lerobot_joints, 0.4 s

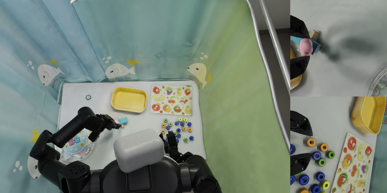R joints 50 -24 14 -144 -19 38 -24, 245 -163 59, 69 9 -72, 13 -99 1, 40. L joints -40 53 -54 -116 -87 -74 -36, 344 162 66, 18 -19 -96, 71 71 0, 39. Camera 55 -34 1325, 34 -1 -94, -9 -100 -2
{"right_j1.pos": 49.9, "right_j2.pos": -23.9, "right_j3.pos": 13.5, "right_j4.pos": -144.4, "right_j5.pos": -19.4, "right_j6.pos": 38.0, "right_j7.pos": -23.9, "right_grip.pos": 44, "left_j1.pos": -40.1, "left_j2.pos": 52.8, "left_j3.pos": -54.1, "left_j4.pos": -116.4, "left_j5.pos": -87.5, "left_j6.pos": -74.3, "left_j7.pos": -36.2, "left_grip.pos": 42}

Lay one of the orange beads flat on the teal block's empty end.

{"right_j1.pos": 49.9, "right_j2.pos": -23.9, "right_j3.pos": 13.5, "right_j4.pos": -144.4, "right_j5.pos": -19.4, "right_j6.pos": 38.0, "right_j7.pos": -23.9, "right_grip.pos": 43, "left_j1.pos": -41.8, "left_j2.pos": 53.4, "left_j3.pos": -57.2, "left_j4.pos": -115.8, "left_j5.pos": -88.0, "left_j6.pos": -72.1, "left_j7.pos": -35.1, "left_grip.pos": 31}
